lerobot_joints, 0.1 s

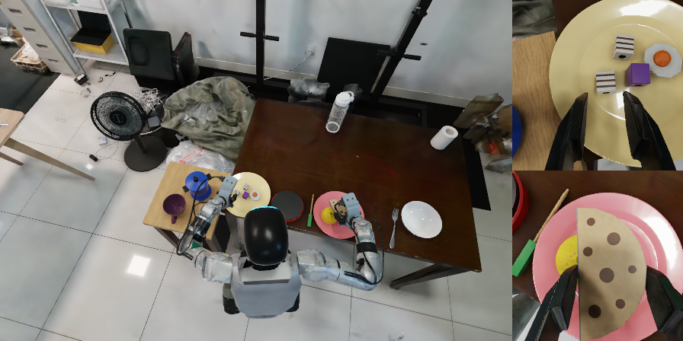R joints 19 -70 -24 -4 53 35 25, 238 -350 83, 66 11 -74, 19 -98 2, 60. L joints -42 42 -25 0 -46 51 -4, 361 108 64, 62 -40 -68, -54 -84 0, 32. Camera -149 32 1163, 49 -3 -87, -6 -100 0
{"right_j1.pos": 19.2, "right_j2.pos": -69.9, "right_j3.pos": -23.8, "right_j4.pos": -3.6, "right_j5.pos": 53.1, "right_j6.pos": 35.0, "right_j7.pos": 25.5, "right_grip.pos": 76, "left_j1.pos": -41.9, "left_j2.pos": 42.4, "left_j3.pos": -25.3, "left_j4.pos": 0.1, "left_j5.pos": -45.7, "left_j6.pos": 51.4, "left_j7.pos": -4.3, "left_grip.pos": 40}

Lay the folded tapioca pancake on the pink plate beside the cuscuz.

{"right_j1.pos": 21.2, "right_j2.pos": -66.5, "right_j3.pos": -30.3, "right_j4.pos": 3.3, "right_j5.pos": 56.0, "right_j6.pos": 38.8, "right_j7.pos": 20.2, "right_grip.pos": 70, "left_j1.pos": -41.9, "left_j2.pos": 42.4, "left_j3.pos": -25.3, "left_j4.pos": 0.1, "left_j5.pos": -45.7, "left_j6.pos": 51.4, "left_j7.pos": -4.3, "left_grip.pos": 40}
